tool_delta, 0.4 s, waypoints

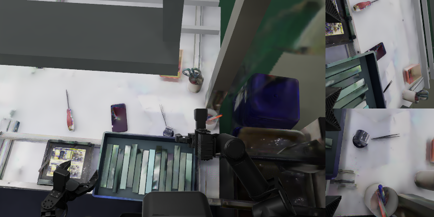R 133 1136 357, -10 90 42, 99 9 4, 108. L -298 1073 218, 26 60 76, 94 2 -33, 108. Camera 1281, 0 92 39, 100 0 0

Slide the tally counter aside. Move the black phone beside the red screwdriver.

R522440550503475508500
